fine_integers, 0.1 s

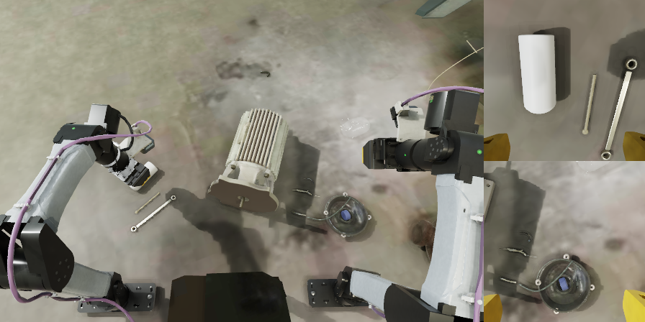R 270 -355 324, 48 -1 -88, -1 -100 1, 69. L 324 275 147, 16 -12 -98, -62 -79 -1, 65. Camera -26 -16 886, 45 -2 -89, -2 -100 1
27041,-35456,32433,30381,-69,7712,6949,32370,27455,14743,29029,-10037,2981,6546

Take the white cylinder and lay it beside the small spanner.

27040,-35448,32432,30388,-57,7714,7030,31916,27143,15760,28767,-9922,3641,6568
